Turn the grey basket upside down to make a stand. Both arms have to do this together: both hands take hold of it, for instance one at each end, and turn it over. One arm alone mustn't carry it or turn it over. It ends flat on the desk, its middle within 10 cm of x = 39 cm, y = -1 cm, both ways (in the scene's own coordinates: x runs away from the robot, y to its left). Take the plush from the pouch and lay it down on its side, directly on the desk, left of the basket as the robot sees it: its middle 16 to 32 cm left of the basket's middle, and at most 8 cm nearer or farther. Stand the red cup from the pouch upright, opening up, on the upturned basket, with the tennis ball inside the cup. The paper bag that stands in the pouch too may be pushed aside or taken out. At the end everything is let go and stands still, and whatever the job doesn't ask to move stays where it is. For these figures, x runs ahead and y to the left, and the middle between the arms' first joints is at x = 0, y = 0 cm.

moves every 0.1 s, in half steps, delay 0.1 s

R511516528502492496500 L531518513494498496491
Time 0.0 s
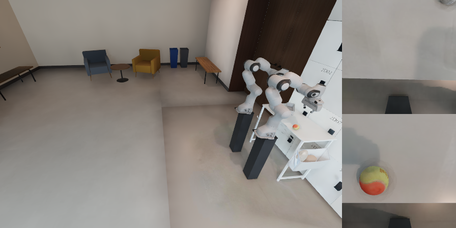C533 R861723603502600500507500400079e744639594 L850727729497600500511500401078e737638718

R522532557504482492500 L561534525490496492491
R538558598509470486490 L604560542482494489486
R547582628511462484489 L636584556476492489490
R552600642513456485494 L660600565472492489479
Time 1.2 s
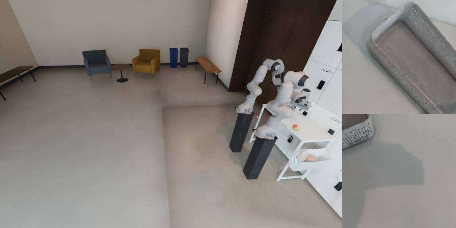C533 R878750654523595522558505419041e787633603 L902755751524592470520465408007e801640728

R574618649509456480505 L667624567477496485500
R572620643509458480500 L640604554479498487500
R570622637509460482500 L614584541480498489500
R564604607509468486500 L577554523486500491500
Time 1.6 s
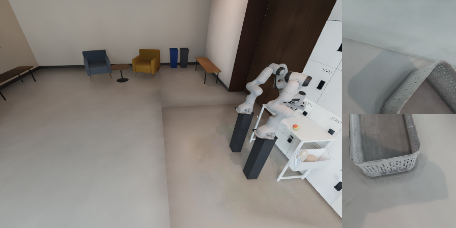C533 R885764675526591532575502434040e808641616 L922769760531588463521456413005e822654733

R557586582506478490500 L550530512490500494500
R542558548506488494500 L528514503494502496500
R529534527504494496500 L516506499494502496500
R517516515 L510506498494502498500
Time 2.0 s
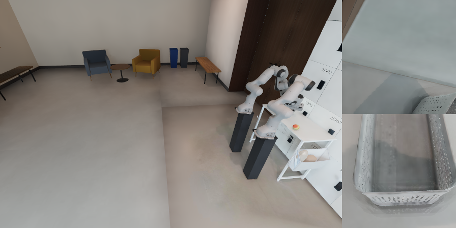C533 R891775686525589538582501443040e824651620 L929774762533586461520454414005e828661736

R510506508 L508508498494502498500
R506504506 L506510500
R504506504 L504510500
R504508502 L502506500
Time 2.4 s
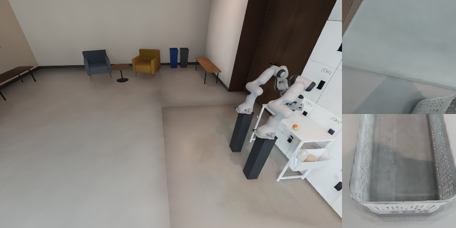C533 R893775688526588539583500444040e826653621 L930774762533585459519451415005e828662737

R504508500
R502506500
hold
hold
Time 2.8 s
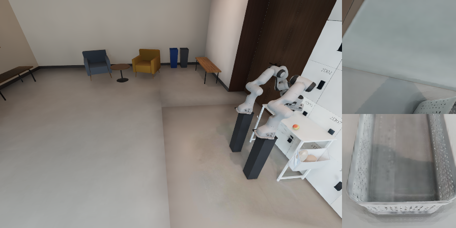C533 R893776688526588539583500444040e827653620 L930775762533585459519451415005e829663737

hold
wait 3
R510530512 L513534483
R519560527 L527570465
R525584537 L538592454
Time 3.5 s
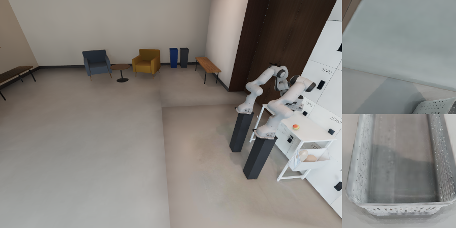C533 R894777688526588539583500444040e828655621 L931776761533584458519450415005e830664737

R528598543 L544606456
R526578539 L538584463
R525552533 L529556473506498498500
R525526529 L523528479506498498500
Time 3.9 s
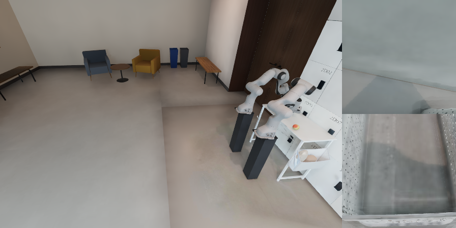C533 R896788693525588539582502443040e835663624 L934788754532584456519449416005e835670737

R523508527 L517508481506498498500
R523502529 L507502480506498498500
R519502529 L499502480506498498500
R517504529 L493502478506498498500
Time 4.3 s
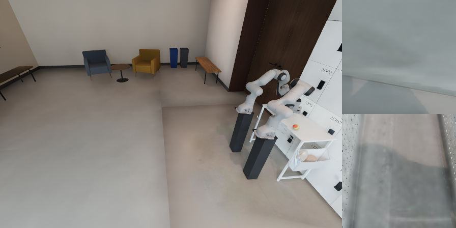C533 R898790695527588539582500443040e836666627 L936790751532584456519449416005e836672736

R519502533 L485504469
R515498529500498502500 L475500467504498500500
R509492524502496502500 L467498465
R495492516502490502500 L442498462502488512500
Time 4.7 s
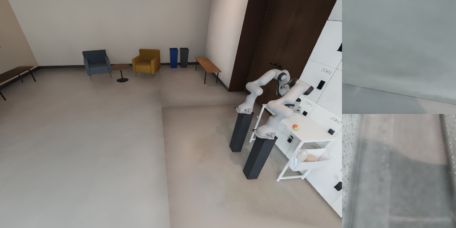C533 R900791696527588538583499444040e835667629 L937790752535584459520450416005e836672736

R484492507502484502500 L418500459501478524500
R470492497502478502500 L388502453498462544500
R460490488502474502500 L368504449496450560500
R457488484502472502500 L356502444495444570500
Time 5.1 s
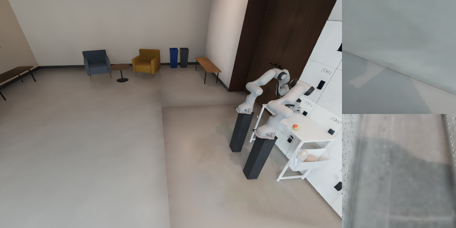C533 R897791695525589539586499448040e836666627 L931790752533587462536452420005e835669734

R455484482502470500500 L350498440493442576500
R453482484502470498500 L350494438487440578500
R451480486502470498500 L352494436485438577500
R453480486502472498500 L362492440483438577500
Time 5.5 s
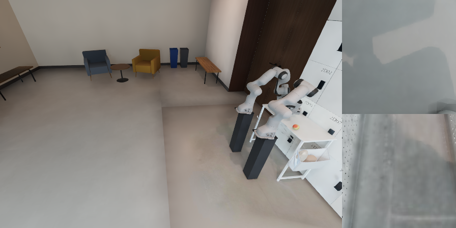C533 R892792689519589542591500459040e839665618 L915791750514593465572466439005e831663728

R455480486502474498500 L374490445481440577500
R462480488502478498500 L400490456483452567500
R468480489502482496500 L421492467486462555500
R477480487502488496500 L450492488492476538500
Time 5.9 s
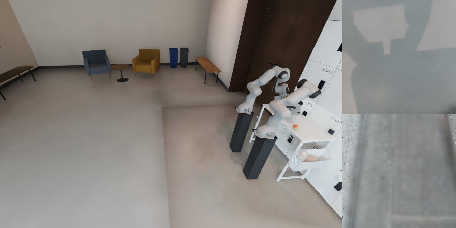C533 R886792685514589544595501469040e840664611 L901790747495590457593489466005e829661726

R479482483502492498500 L472494507497488524500
R483484487500494498500 L500496504501496514536
R484490489 L522500499504498510536
R484494491 L524502499506498508522
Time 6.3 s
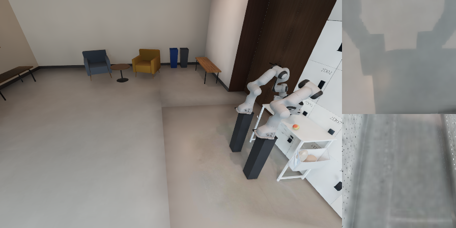C533 R885790683514588546596501471040e841663607 L898789746489587453596497473029e829661726

R484496493498494500500 L518506501506500508500
R484496493 L508508502506500508500
R484496491 L502508502506500506500
R486496491 L500508502506500506500
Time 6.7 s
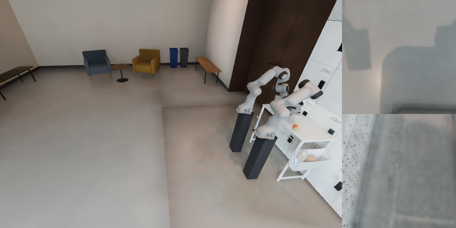C533 R885790683513588546596500472040e841663606 L901789746489587452596498474038e830662726

R490496492 L498506502506500506500
R494496494 L500506502504500506500
R496498498
hold
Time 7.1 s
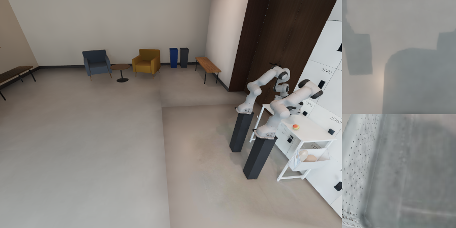C533 R883790682513588546597499474040e840662606 L901790746487588454596500474038e831662726

hold
hold
hold
hold
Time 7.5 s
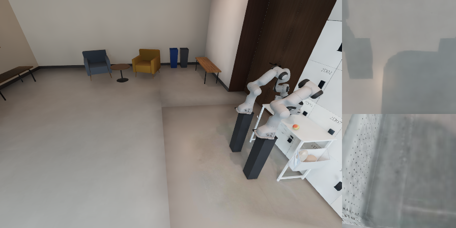C533 R883789682513588545596500473040e840662606 L901790746486588454596501474038e831663726

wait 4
R504500502
R504500502
R504500502
R504500502
hold
hold
hold
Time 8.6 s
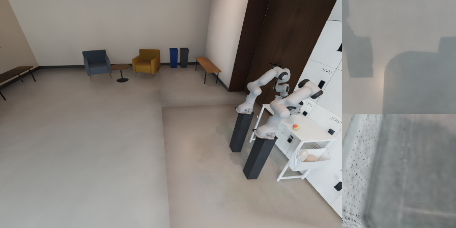C533 R883789682512588546596500473040e840662606 L901790746486588454596501474038e831663726

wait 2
R502502498498506500500 L510496512516512493500
R504502498498512500500 L521496527530522489500
R504502498498518500500 L544496512533524487500
R506502498498522498500 L558496490527520487500
R506502500498520496500 L557498478516512491500
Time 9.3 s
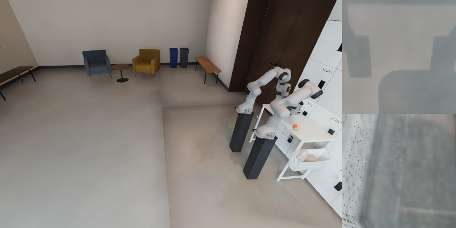C533 R884789682513588545595502469040e840662606 L904789748486593465594501466038e831663723

R504502502498516496500 L549504480510506494500
R504504508498512496500 L527510487508500498500
R506506512498508496500 L508514494506498498500
R507506516498508496500 L498514494
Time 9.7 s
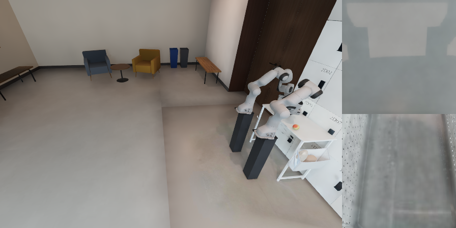C533 R884789682516588545593501464040e839662607 L909788744487594469592500461038e832664720

R509506520498506498500 L496512490
R511508522498506498500 L493510484
R511508524498506498500 L491510480
R515506533 L485508469
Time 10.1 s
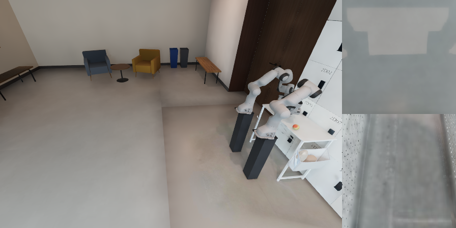C533 R885789684517588544593501463040e839662609 L910788743487594470592500461038e832664720

R516504541 L480508459
R514502539 L478506459
R513500537 L476506457
R511496536 L474506457
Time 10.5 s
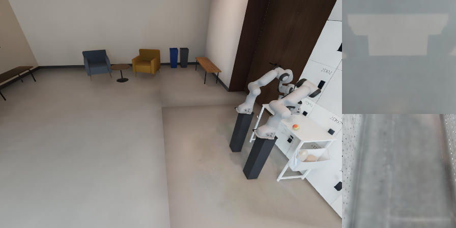C533 R886790685518589543592500462040e839662612 L911789744489595472593500462038e832664719

R511496534 L474506457
R511496534 L474506457
R511496534 L474506457
R511496534 L474506457
R511496534 L474506457
R512468539502500498500 L468478449
R514440543502498498500 L462450440498498504500
R513408531516492509500 L449414430491490522500
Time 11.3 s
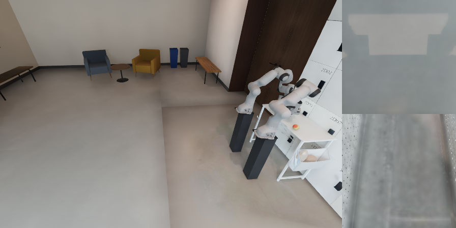C533 R886790685517589542593500462040e838661612 L911788744489596473593500463038e832663719

R513406531518492507500 L451422430489490522500
R511382516531488515500 L439404419480484537500
R510380504547486524500 L432410409472476555500
R510378498559486534500 L426412401465470573500
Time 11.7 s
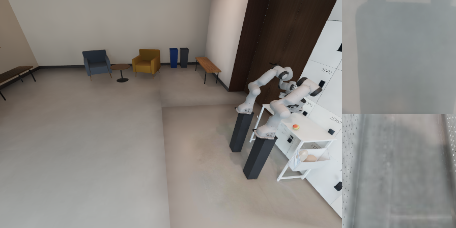C533 R886781683508587549594511466040e834656604 L908776743482594470595508468038e827658720

R514382495564488541500 L426418397461462578500
R518388499566492545500 L430428397461458580500
R516400507564496547500 L432438399459454578500
R516408511564498551500 L436446399455450574500
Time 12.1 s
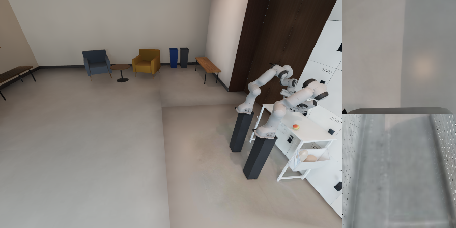C533 R885769675487574566591535477040e831653584 L899764737462580454592534482039e826657722

R514416513560502552500 L438452397453444570500
R511420514558504554500 L440454395453442568500
R507428514550508558500 L440458393453438566500
R503436516546510562500 L440460391455436564500
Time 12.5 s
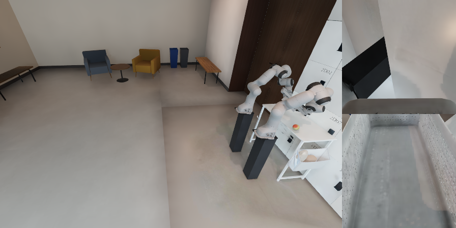C533 R885758667468548582576564492040e830657569 L889756729455552427576565499039e827658726

R499448516537512566500 L440468389457434564500
R495460516533514567500 L441468387459432562500
R489470518527518569500 L443470388461430562500
R485478517523520569500 L443472388463430563500
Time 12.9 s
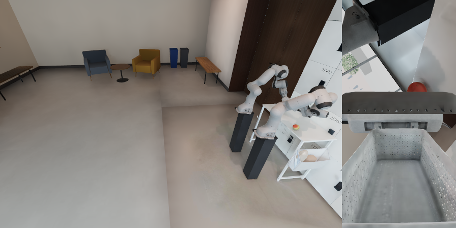C533 R885752660462525589554584499040e830663561 L882754722471525408552585506039e826657729

R481484521517526571500 L444472390465430563500
R477486523513528571500 L446476392469432563500
R469490527507532572500 L452478396475434567500
R463490529501534572500 L456482400479436569500
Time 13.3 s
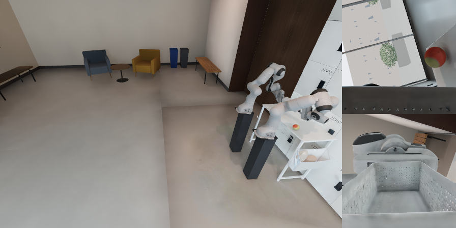C533 R886751655469509595528596500040e829666555 L876752715496506400526596505039e821653731

R459494530493536576500 L460482406483442573500
R455498530483538577500 L462484408487450578500
R455502532475540577500 L465494417489458582500
R453510534469540577500 L469502423491464582500
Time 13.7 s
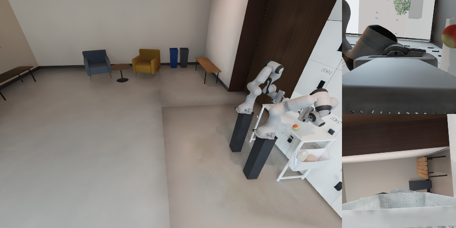C533 R886751651491501600486599498040e824663553 L873752709531502405486599497039e811646730

R450524540463538577500 L473516431493466584500
R450538544461534578500 L477530435497468584500
R450552546457532576500 L476544439501472584500
R454562546453530576500 L478554439503474584500
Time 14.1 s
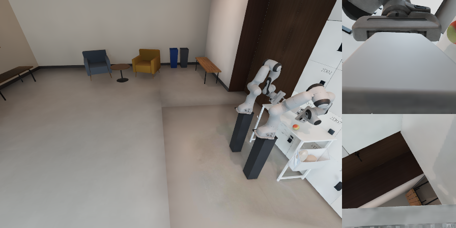C533 R886755649512518598449586491040e819654559 L872756708547516413449585488039e803640728

R458570548449526576500 L480562439504478586500
R460574550447524576500 L482566441504480586500
R464576553445520574500 L484568443506482586500
R466578551443518572500 L488570443508484586500
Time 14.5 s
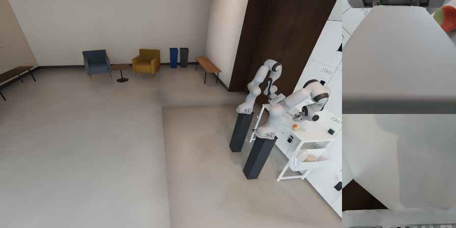C533 R884765648516543589423561484040e818649568 L871765707548538421423561483039e801639725

R472576553445512570500 L496570444511488585500
R474572553445508566500 L502572444511494583500
R476564553456504556500 L506568444509498570500
R476560553462502546500 L510566446508500560500
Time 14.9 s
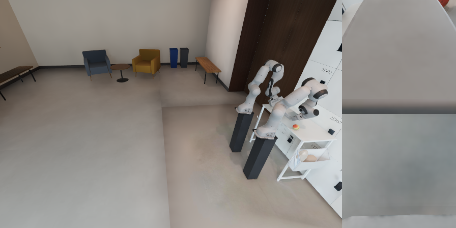C533 R883778648502573568405522479040e824648582 L869777707533563429406523477039e804641721

R476548553475500535500 L510558444504502544500
R476540555483500525500 L510550444503502532500
R478532555493498516500 L510538444499502520500
R478528557500498512500 L508528446497502514500
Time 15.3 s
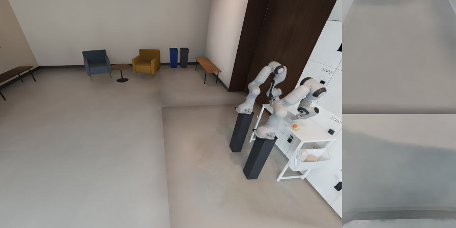C533 R883785647492583555402504479040e828650590 L869785707520571433403505476039e811644718

R480526557504496508500 L508522446496502510500
R482526557504496508500 L510518446496502508500
R484522549504496506500 L508512452496502506500
R486520541502496504500 L508510460496502506500
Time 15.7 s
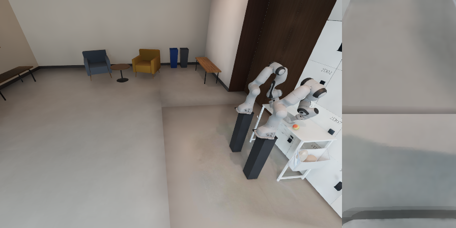C533 R882788647490583555402501480040e830651590 L869789707518572433403502477039e814647717

R486514541 L508506460494502504500
R488510542 L508502460494502504500
R488510542 L508500460494502504500
R486510541 L508500460494502504500
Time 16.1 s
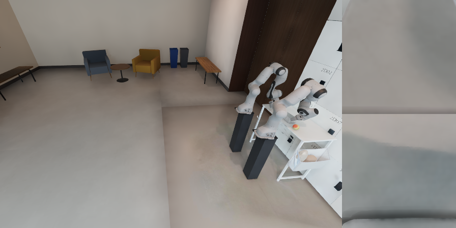C533 R882789647489583555402501480040e831652590 L869790708517573433403502477039e815647717

R486510541 L508498460494502504500
R486510541 L508498460494502504500
R486510541 L508498460494502504500
R486510541 L506498460494502504500
R491510524 L503500478494502504500
R494512506 L498500496494502504500
R496502490 L496492512494502504500
R501492476 L493484528494500504500
R500448460502500502500 L487454562
R496404444 L482426587
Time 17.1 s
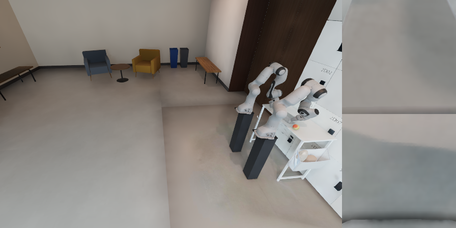C533 R882789646487582556402499479040e829651590 L869789709515572432402501479039e814647718

R478382405496522500505 L479400617506508498500
R453378370488542500505 L474386635514520493500
R426404341484564499512 L468384645522532491500
R407430324484578499509 L464388647526540489500
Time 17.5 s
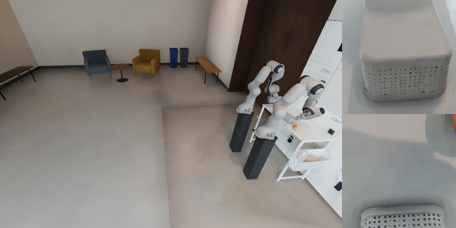C533 R883775634493581558401498490046e816643591 L868778727510575435401502487039e806642724

R401462318488586500514 L466396647526546489500
R401482314494590500509 L472402647526550491500
R407500316500590498515 L476408651524552493500
R415514316504590496509 L480414653524556493500
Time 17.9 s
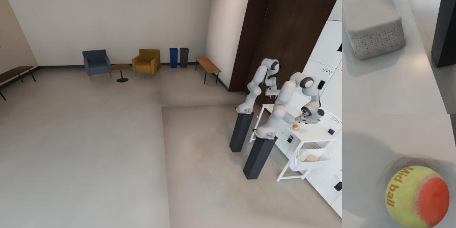C533 R873770611512584553404497528061e798635597 L863765747500583444401506509039e794637730

R423528319510588492514 L482424645522554495500
R431538321512588492509 L484434637518550497500
R441554323518586491507 L487446614512536498500
R451566326522586489500 L490458596506526498500
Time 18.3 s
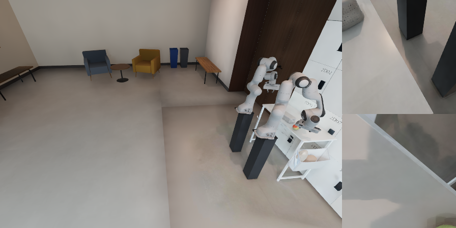C533 R861773580540580544431495572077e793634593 L860751772488590457408505538039e790636733

R465590332526576489500 L495478562504516500500
R481610335526566489500 L499496536502510500500
R498632362518544493500 L501506516500506502500
R511650388510526494500 L502510508
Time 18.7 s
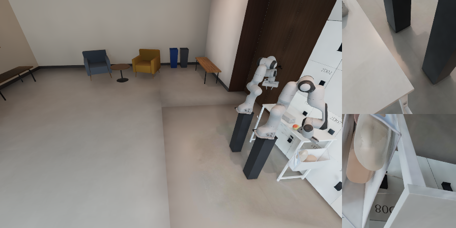C533 R854781555559573534462487592077e799638576 L859746781486591460410505544039e790636734

R517646435504510498500 L500508506
R519636469 L502506506
R516598489 L502506506
R512560494 L500504504
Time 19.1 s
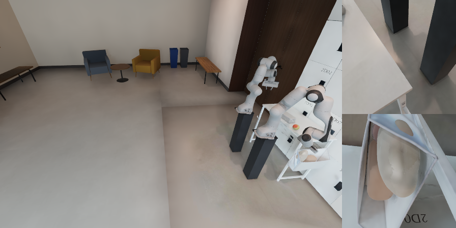C533 R855799545562571533469483594077e809650557 L859747781484591460411505545039e791637734

R508532492
R506514492
R504506494494502498500
R502506496 L502498498
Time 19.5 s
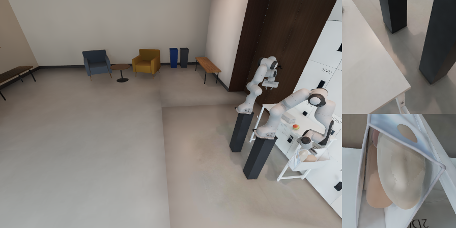C533 R856804545562570534469483593077e813655552 L858748782484590460411504546039e792637735

R500506500
R498506502
R498506502
R498504502
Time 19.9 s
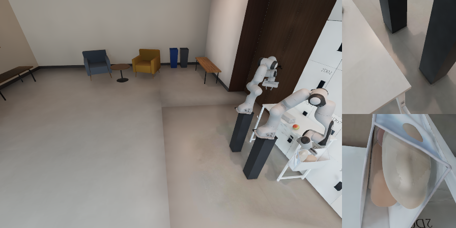C533 R856804544563571532469485594077e813655552 L859748782484590461411504546039e792637735

hold
hold
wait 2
R510540506512500496500
R519578515522500491500
